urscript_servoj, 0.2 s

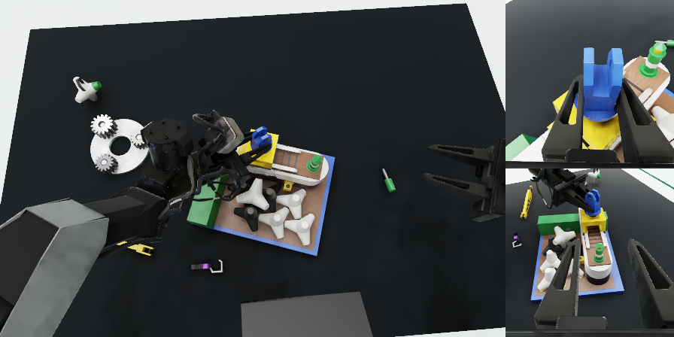R joints -15 74 -35 -68 77 3, 349 -223 268, 43 90 -11, 90 -43 1, 36. L joints -31 107 -68 -37 -28 25, 449 11 151, 44 -86 -27, -89 -46 -1, 23. Camera 230 41 677, 30 -2 -95, -7 -100 0
servoj([-0.2539, 1.2995, -0.6148, -1.1910, 1.3404, 0.0459]) # right
rq_move(157) # right
servoj([-0.5493, 1.8706, -1.1902, -0.6456, -0.4958, 0.4420]) # left
rq_move(194) # left

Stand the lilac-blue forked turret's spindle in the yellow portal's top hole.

servoj([-0.5446, 1.8862, -1.1783, -0.6704, -0.4982, 0.4428]) # left
rq_move(255) # left
